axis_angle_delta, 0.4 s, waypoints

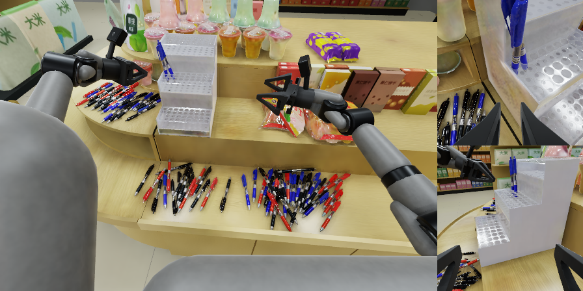R 624 -74 323, 38 93 0, 93 -38 -1, 89. L 705 303 332, 69 -56 -45, -62 -79 4, 19. Base. Camera 65 59 661, 70 0 -72, 0 -100 0

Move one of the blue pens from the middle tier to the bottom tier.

right position: 0.0 0.0 0.0
left position: 4.3 -4.8 0.0; rotation: 0.11 -0.78 -0.61 3.3; gripper: 1.9
base: 0.0 0.0 0.0
